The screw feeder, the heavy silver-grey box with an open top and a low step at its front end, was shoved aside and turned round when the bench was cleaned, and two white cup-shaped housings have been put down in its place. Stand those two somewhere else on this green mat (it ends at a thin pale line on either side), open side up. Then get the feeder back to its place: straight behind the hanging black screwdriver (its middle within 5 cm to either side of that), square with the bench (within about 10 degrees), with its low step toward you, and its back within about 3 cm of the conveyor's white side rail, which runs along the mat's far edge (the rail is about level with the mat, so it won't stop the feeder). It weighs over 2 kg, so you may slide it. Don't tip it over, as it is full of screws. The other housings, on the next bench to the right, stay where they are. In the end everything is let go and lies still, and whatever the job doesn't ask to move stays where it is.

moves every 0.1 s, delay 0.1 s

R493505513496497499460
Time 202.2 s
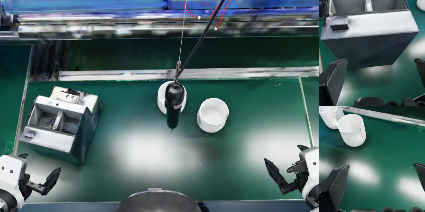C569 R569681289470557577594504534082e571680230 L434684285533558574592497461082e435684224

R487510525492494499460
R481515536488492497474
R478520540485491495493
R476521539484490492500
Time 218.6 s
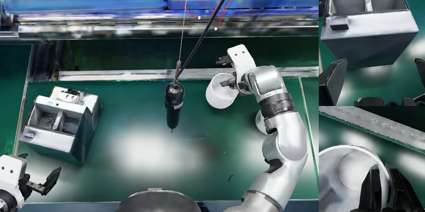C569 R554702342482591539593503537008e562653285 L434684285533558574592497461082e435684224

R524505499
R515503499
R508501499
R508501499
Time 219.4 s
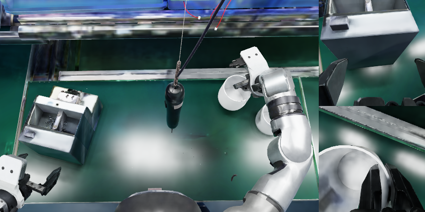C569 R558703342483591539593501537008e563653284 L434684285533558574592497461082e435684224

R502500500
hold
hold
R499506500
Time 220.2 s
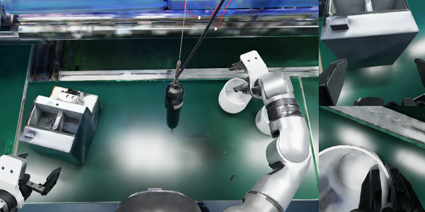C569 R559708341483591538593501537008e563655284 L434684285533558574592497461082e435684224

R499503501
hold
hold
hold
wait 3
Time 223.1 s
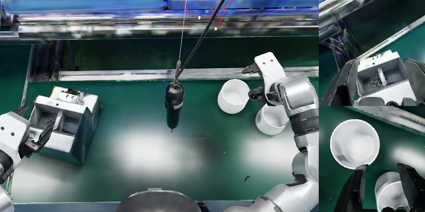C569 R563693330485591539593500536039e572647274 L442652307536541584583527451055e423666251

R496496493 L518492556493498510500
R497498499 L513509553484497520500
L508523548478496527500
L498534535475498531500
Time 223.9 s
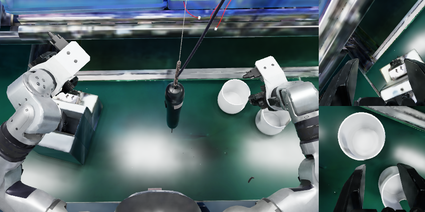C569 R562692328484591539593501537039e574647272 L449659331504580560553549431055e430641271

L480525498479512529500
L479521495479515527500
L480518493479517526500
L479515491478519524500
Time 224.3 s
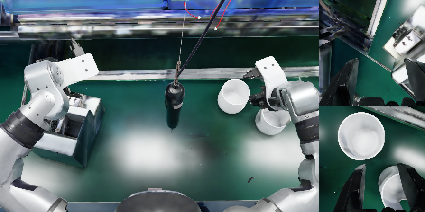C569 R563692328484591539593501537039e574647272 L442670329484592537523540411055e432638273

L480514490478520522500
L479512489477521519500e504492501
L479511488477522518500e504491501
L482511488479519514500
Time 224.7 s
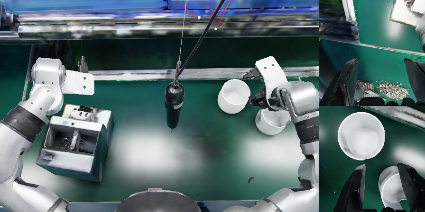C569 R563692328484591539593501537039e574647272 L434678324465592514488510401055e433638274

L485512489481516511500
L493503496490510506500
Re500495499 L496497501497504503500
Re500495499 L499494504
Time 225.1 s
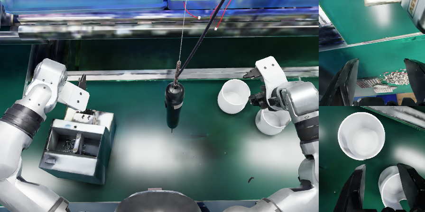C569 R562691328483591539593501537039e574647272 L431681321459591505476495403055e434637274

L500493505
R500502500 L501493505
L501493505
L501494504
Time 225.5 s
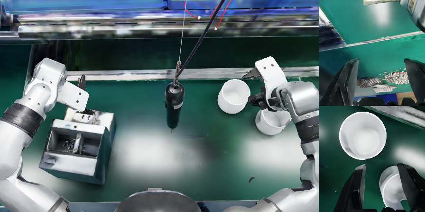C569 R562692328484591539593501537039e574646272 L431681321459591505477495403055e434637274

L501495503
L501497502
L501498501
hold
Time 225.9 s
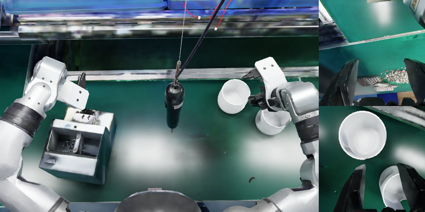C569 R562692328483591538593501537039e574646272 L431680322459591507477497403055e434637274

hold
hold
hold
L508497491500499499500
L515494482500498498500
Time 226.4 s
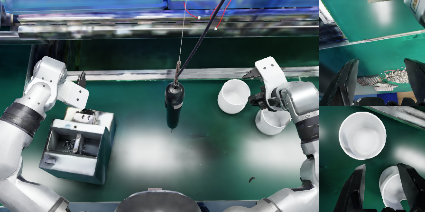C569 R562692328483591539593501537039e574646272 L431679321459591507477497403055e434636273

L524496473499496496500
L529500468498495495500
L527508467497494495500
L522514468496494496500
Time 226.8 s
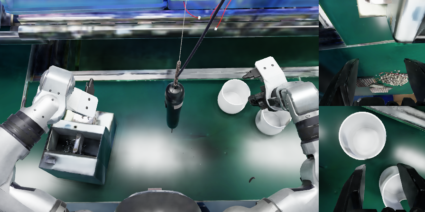C569 R562692328483591539593501537039e574646272 L440677312463593507482500402055e433633270

L513512480497496498500
L506506490
L501504496
L500503497
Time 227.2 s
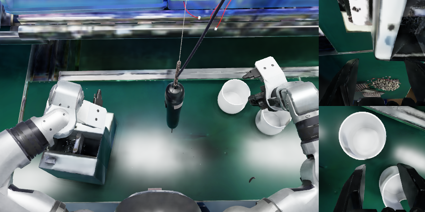C569 R562692328484591539593501537039e574646272 L443679308464593504485499401055e432633269

L500503497
L500502498
L500502499
hold
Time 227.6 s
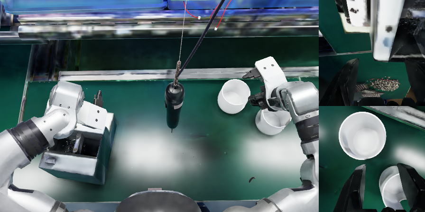C569 R562692328484591539593501537039e574646272 L443679307464593503485497401055e432633269

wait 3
L499510500
L499519500
L500525500
L500526500
L500524501
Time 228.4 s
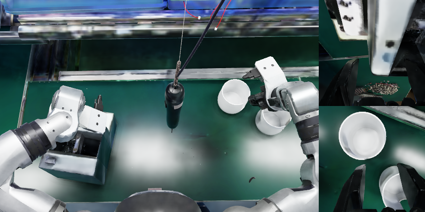C569 R562692328484591539593501537039e574646272 L442688307464593502486497401055e432635271

L500521501e503501506
L501512502e504498504
L500506499
L500502499
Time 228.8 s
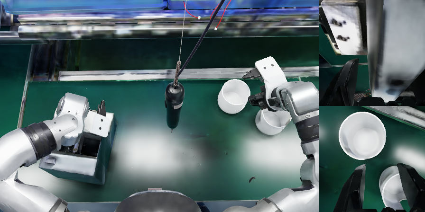C569 R562692328484591539593501537039e574646272 L443693307464593502486497401055e433636272

hold
hold
L499501500500500500460
L499501500500500500460
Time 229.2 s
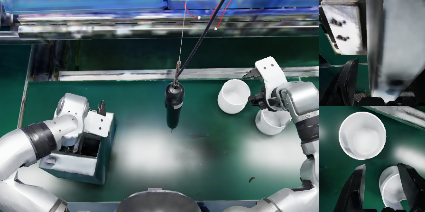C569 R562692328484591539593501537039e574646272 L443693307465593502486497401040e433636272

L500501500500500500460
L499501498498500500473
L499501498498500500473
L499501498499500500473
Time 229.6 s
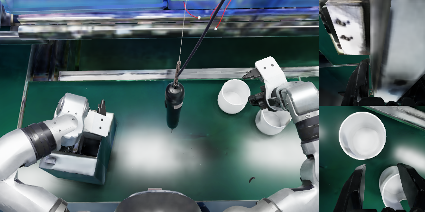C569 R562692328484591539593501537039e574646272 L443693308465594504485499401028e433636272

L499501498
L499501498
L499501498
L499501498
L499501498
L499501498
L499501498
L499501498
L499501498
L499501498
L499501498
L499501498
L499501498
L499498498
L499494498
L499494498
L500495498
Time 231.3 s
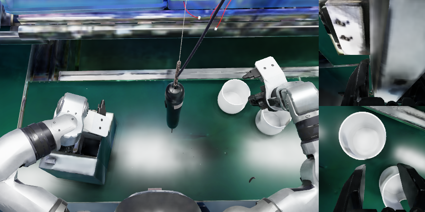C569 R562692328484591539593501537039e574646272 L442693307465594503485498401028e433636272

L501495499
L501495499
L501495499
L501495499
L502495501
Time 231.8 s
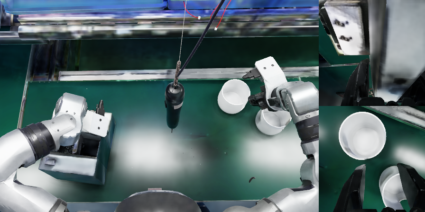C569 R562692328484591539593501537039e574646272 L442692307465594502487497401028e432636272

L502496502
L502497503
L502497503
L501498503
L501498502
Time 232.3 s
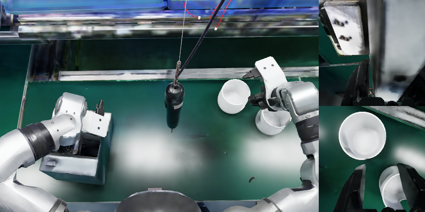C569 R562692328484591539593501537039e574646272 L442692306465594502486496401028e432636272

L501499502
hold
L502499503500502501490
L504499505500504501490
L506499507501508500490
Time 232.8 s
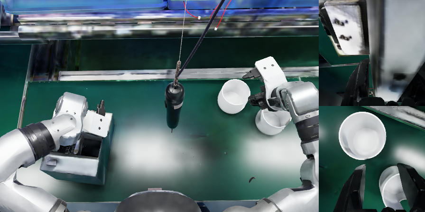C569 R562692328484591539593501537039e574646272 L443691307464593502484496401028e433636272

L507500508501510500490
L511500511501514499490
L512500512500515500490
L513500512500516500490
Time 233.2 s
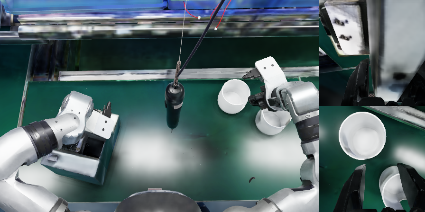C569 R562692328484591539593501537039e574646272 L447691310466594508468496405028e434635273

L513500513501517500490
L511500510501513499490
L514501509500515499490e506494504
L518502510500518498490e506494505
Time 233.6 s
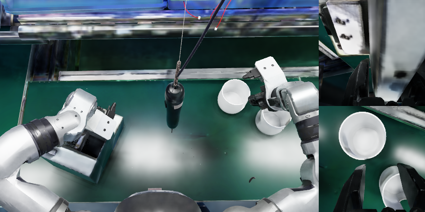C569 R562692328484591539593501537039e574646272 L448690312465593513457497410028e434635273

L519504511500520498490
L519507508498520498490
L522506509498523498490
L525507509498524497490
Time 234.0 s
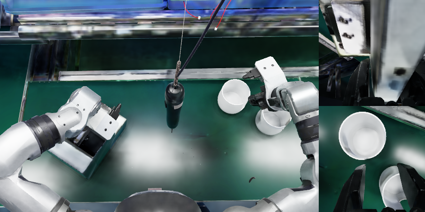C569 R562692328484591539593501537039e574646272 L451689316467592520442497418027e436633274

L527508507498524497490
L529509506497525496490
L530510505497526496490
L532511504496526495490
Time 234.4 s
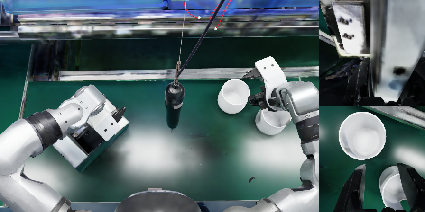C569 R562692328484591539593501537039e574646272 L454688319469591527427495432027e437633275

L533511503496526494490
L534512502495527494490
L535513501495527493490
L536513499495527493490
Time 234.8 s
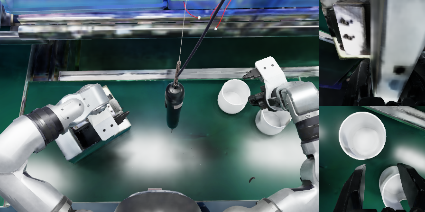C569 R562692328484591539593501537039e574646272 L458687323474590533414494449027e438633276

L537514498494526493490
L537514496494526493490e505509509
L538515495493527492490e505509510
L539515494493527491490
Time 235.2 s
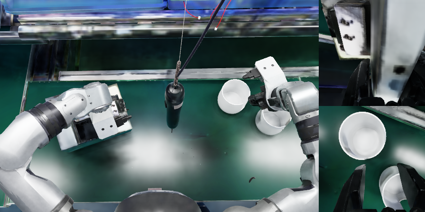C569 R562692328484591539593501537039e574646272 L461687325479590539406491468027e439633278

L540516493492527491490
L540516492492525491490
L536517489491520491490
L535517488491519490490
